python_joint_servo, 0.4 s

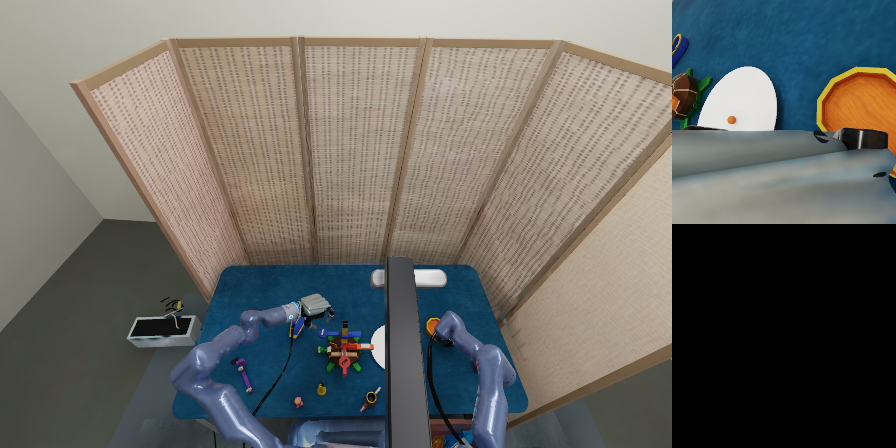R joints 62 -76 19 -58 79 59 -70, 492 -327 86, 28 69 -66, 45 -70 -55, 28, tips -33 85 129, -32 134 132, -28 83 92, -42 84 79, -72 97 93. L joints -62 -53 -19 -84 -38 -28 -253, 429 157 266, -40 -24 -88, 65 -76 -9, 42, tips 18 78 125, 15 140 128, 15 85 84, 29 85 71, 58 99 87. Camera -56 73 1302, 70 4 -72, 5 -100 0
right.servo_j([1.091, -1.332, 0.334, -1.009, 1.378, 1.030, -1.217])
right.gripper.move(0.028)
right.move_thumb(-0.033, 0.085, 0.129)
right.move_index(-0.032, 0.134, 0.132)
right.move_middle(-0.028, 0.083, 0.092)
right.move_ring(-0.042, 0.084, 0.079)
right.move_little(-0.072, 0.097, 0.093)
left.servo_j([-1.076, -0.918, -0.340, -1.472, -0.661, -0.489, -4.410])
left.gripper.move(0.042)
left.move_thumb(0.018, 0.078, 0.125)
left.move_index(0.015, 0.140, 0.128)
left.move_middle(0.015, 0.085, 0.084)
left.move_ring(0.029, 0.085, 0.071)
left.move_little(0.058, 0.099, 0.087)

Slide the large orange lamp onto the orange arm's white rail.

right.servo_j([1.021, -1.355, 0.331, -1.014, 1.006, 0.994, -1.153])
right.gripper.move(0.034)
right.move_index(-0.032, 0.133, 0.132)
left.gripper.move(0.048)
left.move_index(0.015, 0.139, 0.128)
